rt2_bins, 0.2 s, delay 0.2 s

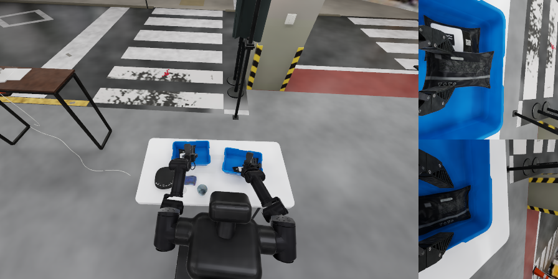R 646 -287 39, 67 -40 -62, -34 -91 22, 85. L 653 251 66, 64 8 -76, 14 -99 1, 56. Camera -122 71 1285, 62 2 -79, 8 -100 3

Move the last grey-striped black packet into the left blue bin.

0 125 134 127 146 125 147 55 128 128 121 128 128 128 217
